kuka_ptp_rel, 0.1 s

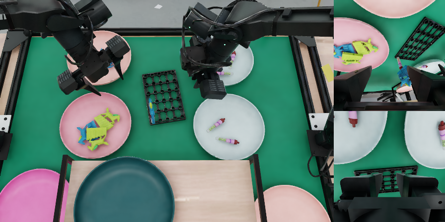R joints -29 107 77 -47 -15 -34, 156 -101 74, -11 33 -94, -99 -12 8, 24. L joints 34 97 73 -54 27 89, 127 132 116, -29 -40 -87, 56 -81 19, 67. Camera -220 -14 749, 39 -1 -92, -1 -100 0

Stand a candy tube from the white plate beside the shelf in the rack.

R: PTP_REL {A1 -0.19, A2 1.12, A3 1.93, A4 -2.53, A5 1.05, A6 0.11}
R: GRIP(24.2)
L: PTP_REL {A1 -1.29, A2 -0.17, A3 -0.11, A4 -0.74, A5 -1.62, A6 0.54}
L: GRIP(68.3)
